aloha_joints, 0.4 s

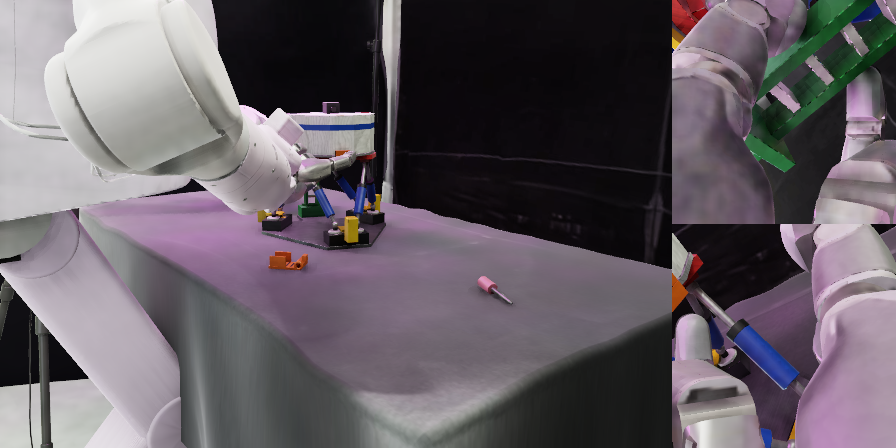R joints -13 -50 58 123 68 5 -2, 349 -129 164, 93 2 36, -8 -97 25, 51, tips -56 -66 199, -53 -127 198, -27 -78 95, -8 -80 90, 11 -87 79. L joints 52 -49 25 72 -75 12 24, 480 142 109, -20 -84 -51, 98 -12 -18, 29, tips -50 76 193, -50 117 194, -30 81 94, -8 84 90, 10 90 79. Camera -225 -891 267, 58 78 -22, 80 -60 0
[0.912, -0.856, 0.430, 1.252, -1.307, 0.208, 0.412, 0.30, -0.050, 0.076, 0.193, -0.050, 0.117, 0.194, -0.030, 0.081, 0.094, -0.008, 0.084, 0.090, 0.010, 0.090, 0.079, -0.231, -0.877, 1.006, 2.148, 1.189, 0.086, -0.038, 0.54, -0.056, -0.066, 0.199, -0.053, -0.127, 0.198, -0.027, -0.078, 0.095, -0.008, -0.080, 0.090, 0.011, -0.087, 0.079]

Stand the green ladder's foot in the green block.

[0.911, -0.855, 0.428, 1.245, -1.313, 0.210, 0.416, 0.48, -0.054, 0.069, 0.195, -0.052, 0.122, 0.195, -0.030, 0.081, 0.094, -0.008, 0.084, 0.090, 0.010, 0.090, 0.079, -0.231, -0.877, 1.006, 2.148, 1.189, 0.086, -0.038, 0.57, -0.056, -0.067, 0.199, -0.053, -0.127, 0.198, -0.027, -0.078, 0.095, -0.008, -0.080, 0.090, 0.011, -0.087, 0.079]
